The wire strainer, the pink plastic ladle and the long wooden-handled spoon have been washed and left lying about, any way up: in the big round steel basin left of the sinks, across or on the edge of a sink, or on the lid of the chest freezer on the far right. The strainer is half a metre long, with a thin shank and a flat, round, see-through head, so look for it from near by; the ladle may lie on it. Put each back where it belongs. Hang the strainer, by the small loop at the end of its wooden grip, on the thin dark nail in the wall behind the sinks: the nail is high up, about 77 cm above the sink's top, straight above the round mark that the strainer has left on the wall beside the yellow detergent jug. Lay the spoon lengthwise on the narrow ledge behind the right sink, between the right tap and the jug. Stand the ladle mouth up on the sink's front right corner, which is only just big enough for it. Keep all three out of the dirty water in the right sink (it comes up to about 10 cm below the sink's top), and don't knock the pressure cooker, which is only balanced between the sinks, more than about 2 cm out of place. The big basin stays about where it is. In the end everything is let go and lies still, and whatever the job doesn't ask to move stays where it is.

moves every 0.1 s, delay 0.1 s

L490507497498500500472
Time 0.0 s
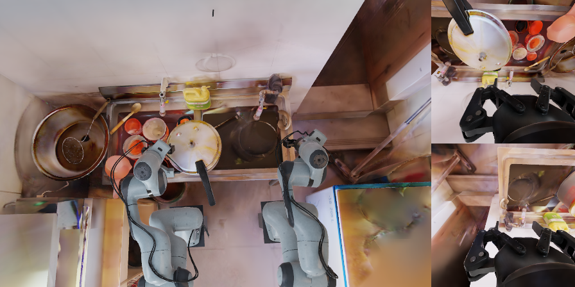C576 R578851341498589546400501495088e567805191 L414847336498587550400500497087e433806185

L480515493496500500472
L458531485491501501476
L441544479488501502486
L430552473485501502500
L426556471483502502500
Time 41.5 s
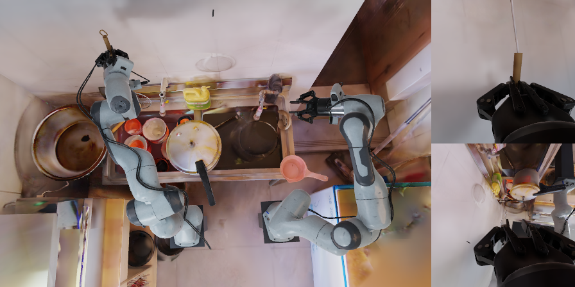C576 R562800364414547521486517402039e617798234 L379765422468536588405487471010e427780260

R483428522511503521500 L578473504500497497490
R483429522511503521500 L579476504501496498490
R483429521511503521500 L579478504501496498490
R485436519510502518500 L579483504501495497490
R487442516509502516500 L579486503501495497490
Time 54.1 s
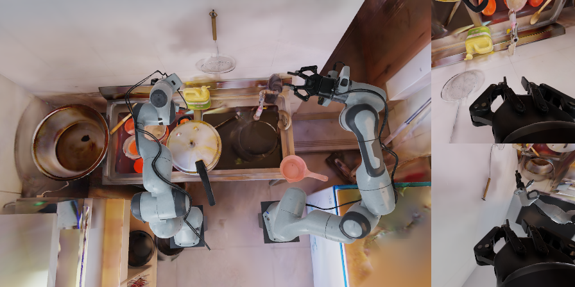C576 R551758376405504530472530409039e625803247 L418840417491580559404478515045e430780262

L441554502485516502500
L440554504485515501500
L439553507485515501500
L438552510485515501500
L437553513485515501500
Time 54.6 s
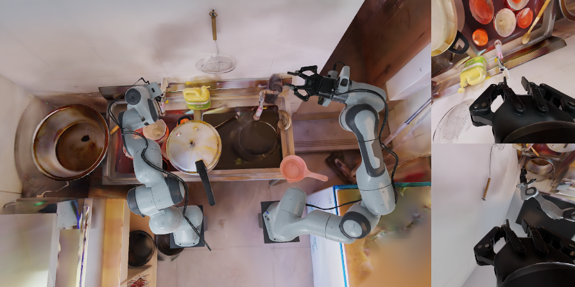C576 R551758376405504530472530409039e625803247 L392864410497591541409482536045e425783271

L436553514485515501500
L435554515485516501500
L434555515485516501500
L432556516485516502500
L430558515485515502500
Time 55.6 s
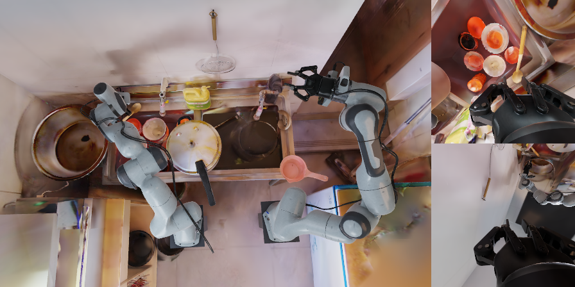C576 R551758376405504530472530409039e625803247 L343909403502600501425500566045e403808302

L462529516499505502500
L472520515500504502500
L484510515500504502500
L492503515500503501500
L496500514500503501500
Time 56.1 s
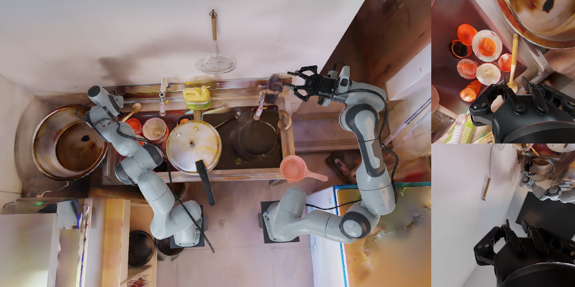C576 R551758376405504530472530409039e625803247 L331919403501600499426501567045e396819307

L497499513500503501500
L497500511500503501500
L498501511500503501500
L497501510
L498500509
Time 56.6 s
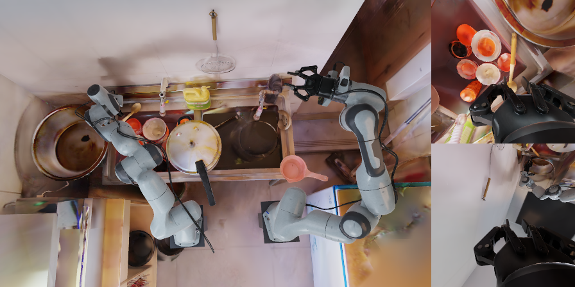C576 R551758376405504530472530409039e625803247 L331919404501600499427502568045e395821308

L499498506
L499497503
L499497500
L499498499
L500499498
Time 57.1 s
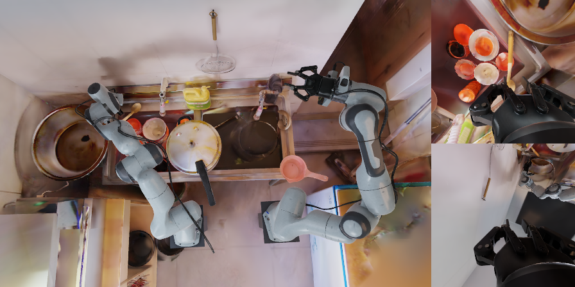C576 R551758376405504530472530409039e625803247 L330919407500600499428501569045e395823310

hold
hold
L501500498
L501500498
hold
L501500499
L501500499
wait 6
L500510499
L500521499
L499538499
L497551501501500502500
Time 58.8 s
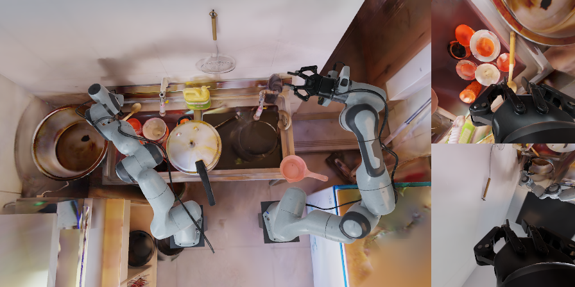C576 R551758376405504530472530409039e625803247 L331922405501600498428502569045e395824310

L496554504
L496551505
L496542507
L496535508
L496529508
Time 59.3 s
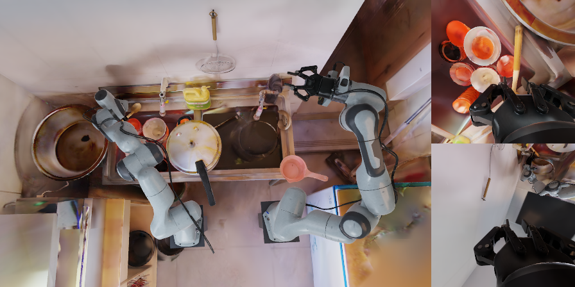C576 R551758376405504530472530409039e625803247 L331939403500600497428502569045e394830312

L496526509
L496522510
L496519510
L496514511
L496509511
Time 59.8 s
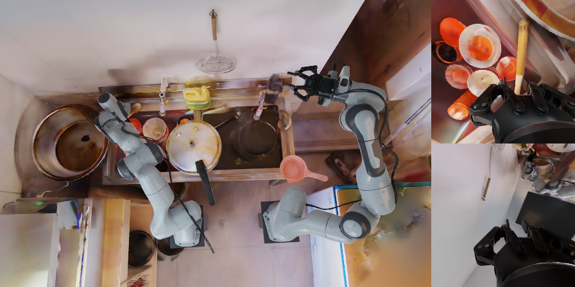C576 R551758376405504530472530409039e625803247 L331947402500600496428502569045e393833313

L496505512
L496504512
L496504512
L496504511
L497505510
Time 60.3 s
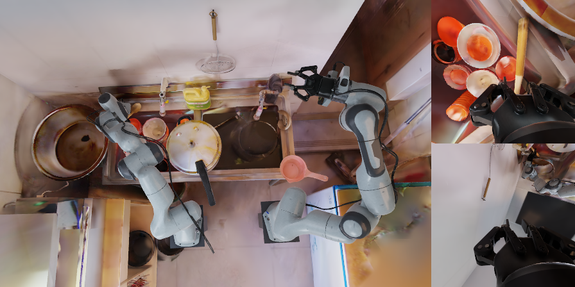C576 R551758376405504530472530409039e625803247 L330948403499600497428501569045e393834314

L498504507
L498502504
L499500501
L499499500
hold
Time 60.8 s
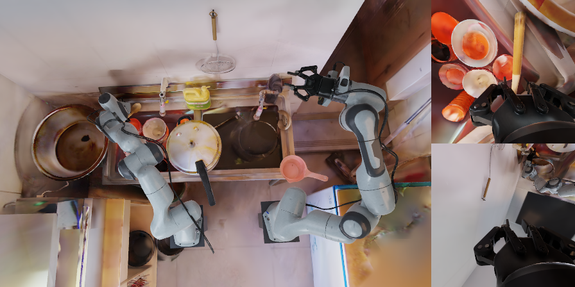C576 R551758376405504530472530409039e625803247 L329949405499600499428500569045e392836314

hold
L502500499
L502500499
L501500499
L501500498
L501500498
L501500498
L501500498
L501500498
L501500498
L501500498
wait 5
L500498500499500500460
L500498500499500500460
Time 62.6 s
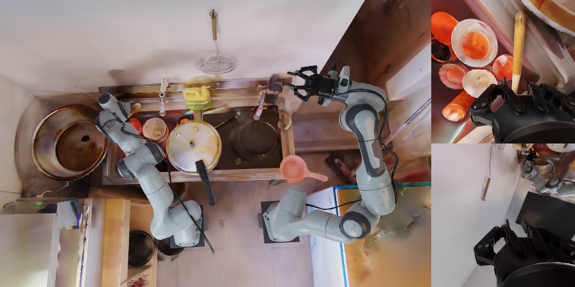C576 R551758376405504530472530409039e625803247 L330949405499600499428500569043e392836314

L500498500499500500460
L500498500499500500468
L500498499499500500478
L500498499499500500484
L500498499500500500484
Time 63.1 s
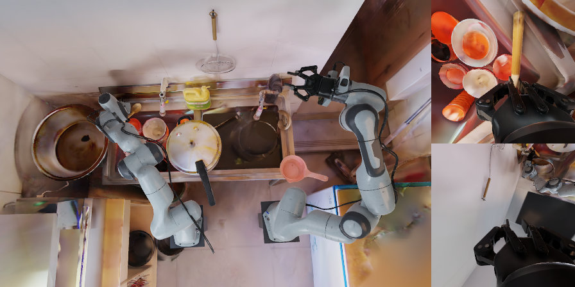C576 R551758376405504530472530409039e625803247 L330949405499600499428500569016e392836314

L499498500500500500484
hold
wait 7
L508495499
L515489497
L523476496
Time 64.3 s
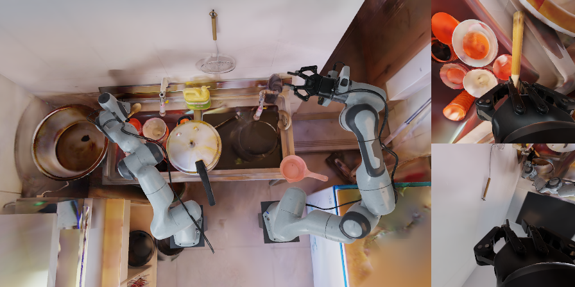C576 R551758376405504530472530409039e625803247 L330948405499600499428500569016e393835314

L528466495
L523442494
L517423492
L511408490
L509402489
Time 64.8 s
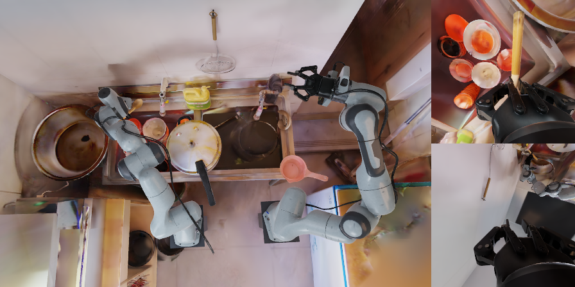C576 R551758376405504530472530409039e625803247 L336931407500600500429500571016e397824311

L514403490499499502490
L520407493499501503490
L532413497500503504490
L540417500500504505490
L547420502500505506490
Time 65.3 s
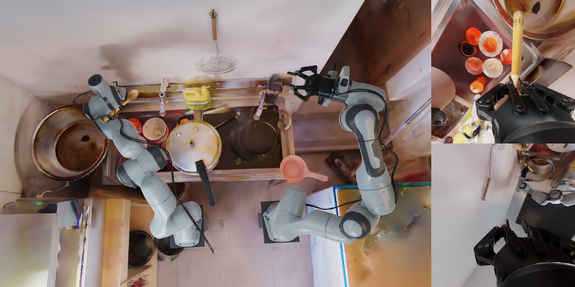C576 R551758376405504530472530409039e625803247 L342892406497600500432498573016e403808303

L552423503500506507490
L556426504501508507490
L559428506501509507490
L564434507502510508490
L568438509502510509490
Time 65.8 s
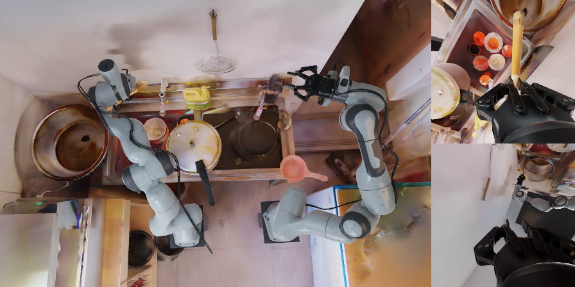C576 R551758376405504530472530409039e625803247 L363861408489599501441493581016e414797296

L576448512502512510490
L581456513502513510490
L587471515503514511490
L590483516503515511490
L592500515503515512490
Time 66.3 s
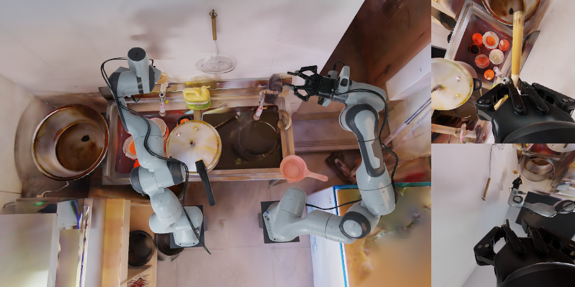C576 R551758376405504530472530409039e625803247 L393841412477597506459485590016e425791290

L592513514503515512490
L590526515504515511490
L588534516504516511490
L586541516505516510490
L584545517505516510490
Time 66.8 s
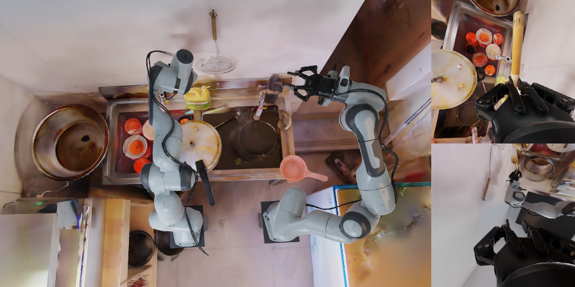C576 R551758376405504530472530409039e625803247 L429846416465593513481480596016e436791289

L584550519505516509490
L584553520505515509490
L585554521505515509490
L586554522505515509490
L588553523504516508490
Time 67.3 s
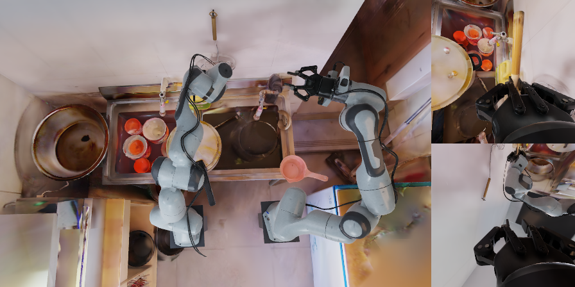C576 R551758376405504530472530409039e625803247 L460863419455586523504477597016e446795292

L590550524504516508490
L591546526504516507490
L592543528505516507490
L574551526504512506490
L556560523503508505490
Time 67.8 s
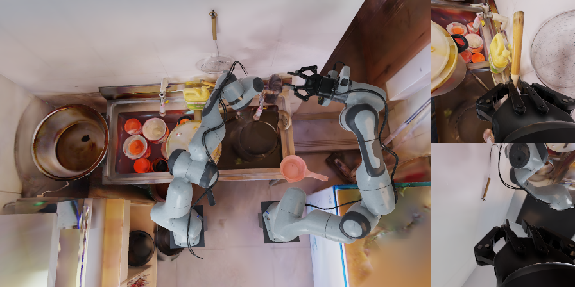C576 R551758376405504530472530409039e625803247 L491879423450579535528476593016e459806300

L534570520502503502490
L519575518501500500490
L516576518500498492490
L518576517500496484490
L522571515499495478490
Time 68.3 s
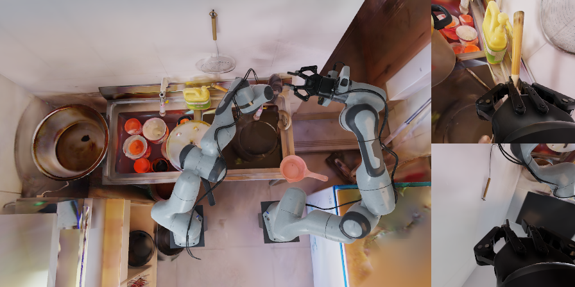C576 R551758376405504530472530409039e625803247 L501904426449578536531478592016e467820308

L523566512497494473490
L522552509497495475490
L520541507498495479490
L518526504499497485490
L517516502499498489490
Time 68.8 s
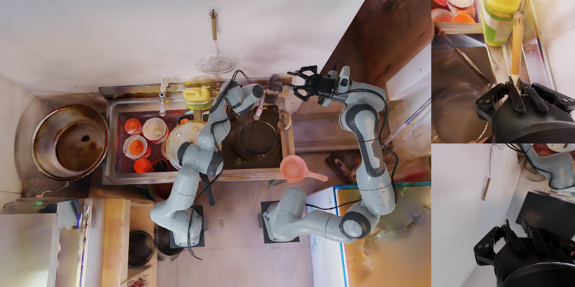C576 R551758376405504530472530409039e625803247 L504924429466589531521475595016e464827313

L516510500500498492490
L515508501500499493490
L514507501500499494490
L513507502500499494490
L509507502500499495490
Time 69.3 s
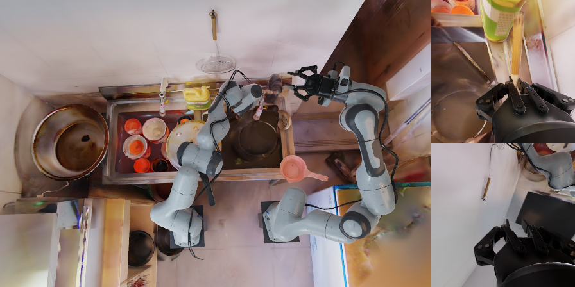C576 R551758376405504530472530409039e625803247 L506925429469590531519474595016e463828314

L506506502500499496490
L503505502
L501502501
hold
hold
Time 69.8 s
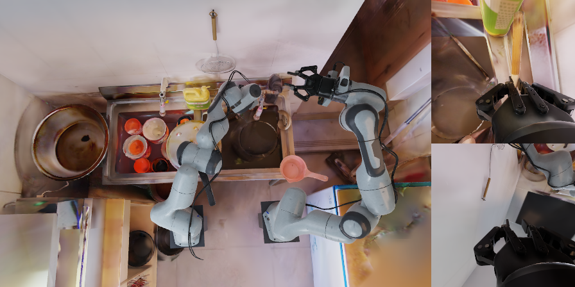C576 R551758376405504530472530409039e625803247 L508927430473591530517474595016e462829315

hold
hold
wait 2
L501508500500498496490
L502518500499496491490
L504529501499494485490
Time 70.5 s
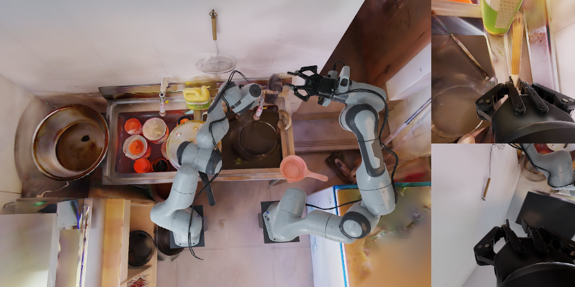C576 R551758376405504530472530409039e625803247 L509927430474592530515473595016e462829315

L503538500498493482490
L502538499498493483490
L502534498499494485490
L502527497499496489490
L503522496499497492490
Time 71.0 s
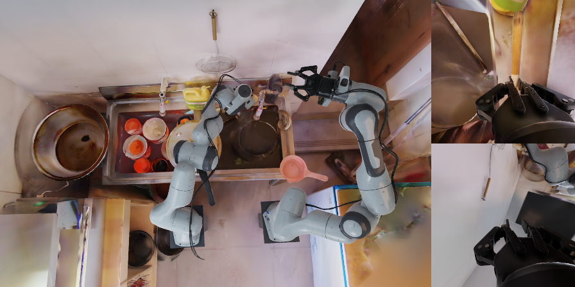C576 R551758376405504530472530409039e625803247 L510940431491596528502472596016e457833319

L502516495499498496490
L502512496
L501510496
L501509497
L501507498
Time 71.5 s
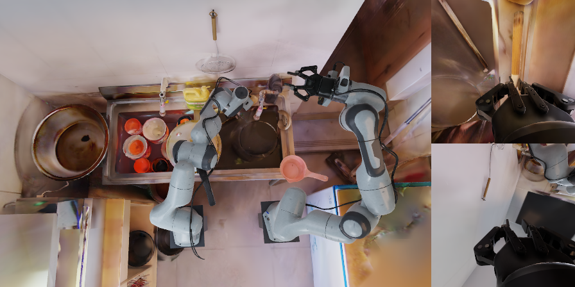C576 R551758376405504530472530409039e625803247 L510945431495596527499473596016e456836320

L500505498
L500503499
hold
hold
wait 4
L499500499501500500518
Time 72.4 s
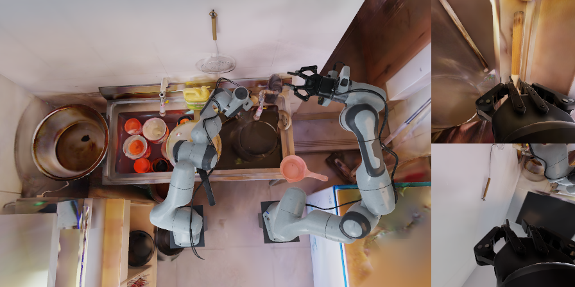C576 R551758376405504530472530409039e625803247 L511947431495596527499473596016e456837320

L499500499501500500518
L498500499500500500518
L497501497500500501509
L496502496
L497502496
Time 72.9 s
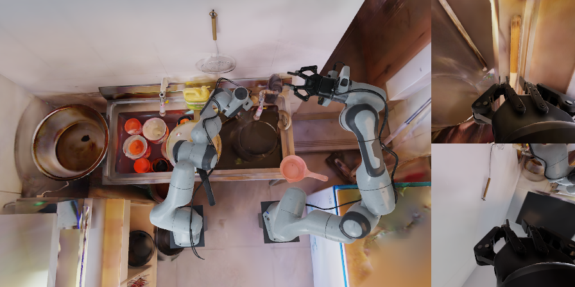C576 R551758376405504530472530409039e625803247 L511946431496596528498472596034e456836320

L497502496
L497502497
L497502497
L497502498
L498502498
L498502499
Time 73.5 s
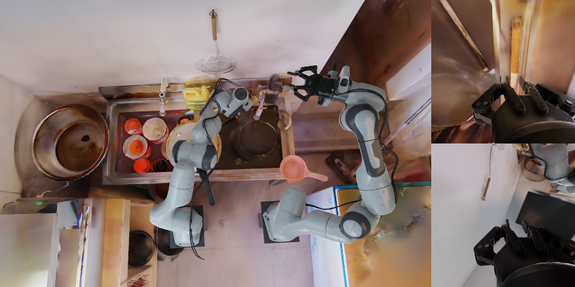C576 R551758376405504530472530409039e625803247 L511946431496596528498472596033e456836320

L498502499
L498502499
L498502499
L499502500
L499502500
L499502500
L499502500
L499491497
L500481494
L500467490
L502453489
L503432485
